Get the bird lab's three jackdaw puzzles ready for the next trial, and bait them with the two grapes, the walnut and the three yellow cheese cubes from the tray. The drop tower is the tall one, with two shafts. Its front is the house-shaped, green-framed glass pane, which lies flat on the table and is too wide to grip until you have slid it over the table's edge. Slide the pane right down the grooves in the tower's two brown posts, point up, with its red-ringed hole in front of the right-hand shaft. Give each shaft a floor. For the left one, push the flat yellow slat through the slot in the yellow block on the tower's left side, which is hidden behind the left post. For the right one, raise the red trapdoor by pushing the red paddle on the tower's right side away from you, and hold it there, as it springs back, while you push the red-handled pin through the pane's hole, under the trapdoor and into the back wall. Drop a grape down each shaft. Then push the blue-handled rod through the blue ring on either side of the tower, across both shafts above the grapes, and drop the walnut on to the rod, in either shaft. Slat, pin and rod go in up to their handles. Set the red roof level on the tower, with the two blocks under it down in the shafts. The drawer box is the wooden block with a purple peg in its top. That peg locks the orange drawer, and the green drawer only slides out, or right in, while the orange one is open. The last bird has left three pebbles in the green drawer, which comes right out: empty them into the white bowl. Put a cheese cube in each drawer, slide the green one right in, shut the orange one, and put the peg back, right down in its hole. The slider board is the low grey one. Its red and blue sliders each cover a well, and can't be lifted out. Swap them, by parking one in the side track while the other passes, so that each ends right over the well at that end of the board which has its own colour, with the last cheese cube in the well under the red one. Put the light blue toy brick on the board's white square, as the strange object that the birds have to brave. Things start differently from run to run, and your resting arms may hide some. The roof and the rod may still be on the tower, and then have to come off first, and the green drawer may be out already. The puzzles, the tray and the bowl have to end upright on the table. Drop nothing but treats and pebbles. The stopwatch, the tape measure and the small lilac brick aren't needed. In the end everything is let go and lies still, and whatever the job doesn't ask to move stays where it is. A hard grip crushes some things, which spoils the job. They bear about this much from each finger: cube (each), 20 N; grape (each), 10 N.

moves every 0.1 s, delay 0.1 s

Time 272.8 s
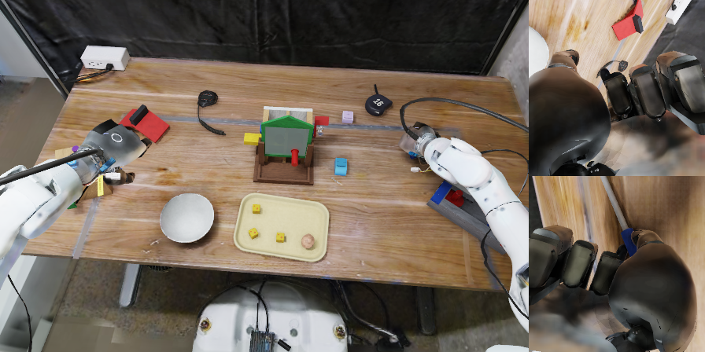C559 R614720402547587517534500406014e610639279 L430663357480593530523475594035e391644235

R498460503501501506490
R496458503502501513490
R498463503503502516490
R499471502503503517490
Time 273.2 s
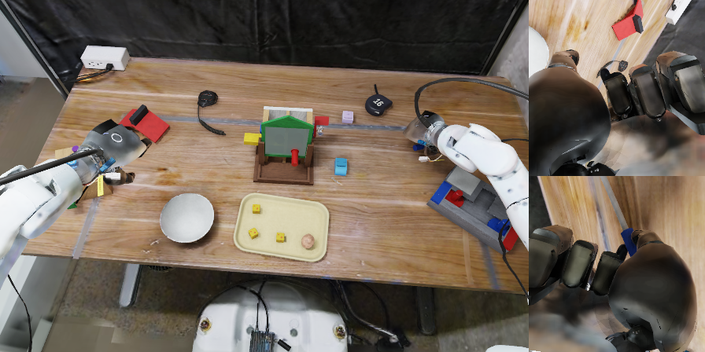C559 R612707402536592517533505406014e614635277 L430663357480593530523475594035e391644235

R498476500503503518490
R499478500502504518490
R501479500502504518490
R499478500502504518490
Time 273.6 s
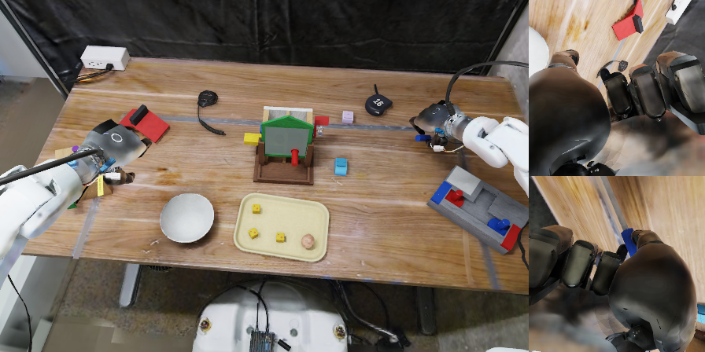C559 R609697402511597520526517405014e617633273 L430663357480593530523475594035e391644235

R500480499502505518490
R499481500502505518490
R499483499501505518490
R498483499501505518490
